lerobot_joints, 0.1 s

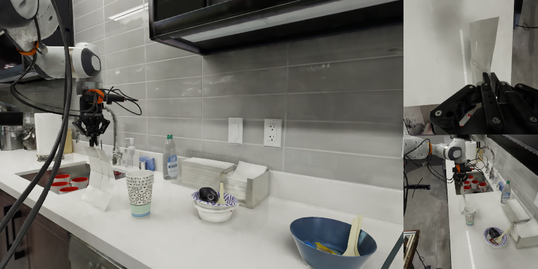R joints 28 18 17 -91 -7 106 -45, 476 431 230, 0 -2 -100, -100 -5 0, 9. Camera 108 -441 353, 74 67 -11, 67 -74 0
{"j1.pos": 27.8, "j2.pos": 17.7, "j3.pos": 17.4, "j4.pos": -91.3, "j5.pos": -7.1, "j6.pos": 106.5, "j7.pos": -45.2, "grip.pos": 10}

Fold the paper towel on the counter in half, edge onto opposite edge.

{"j1.pos": 27.5, "j2.pos": 26.5, "j3.pos": 16.7, "j4.pos": -80.5, "j5.pos": -8.3, "j6.pos": 105.3, "j7.pos": -48.7, "grip.pos": 0}
